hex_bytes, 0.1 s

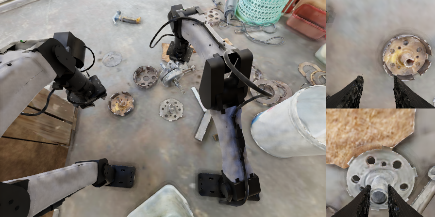R 55 511 456, -2 98 21, 93 10 -36, 23. L -257 434 216, -9 99 10, 81 2 59, 42. Camera 554, -3 92 38, 100 3 0

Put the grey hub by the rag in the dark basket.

8267A676884B84F782FFF8008008008008008008CE
